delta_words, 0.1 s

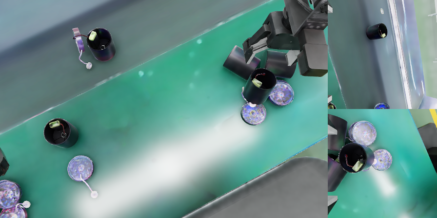R 225 657 261, -12 96 -23, -99 -13 0, 88. L -371 619 63, -18 57 80, 98 3 20, 107. Camera 786, 0 97 23, 100 0 0

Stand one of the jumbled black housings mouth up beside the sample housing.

R right 2 down 6 near 3 tipnear 3 ccw 9 tipright 1 open 1
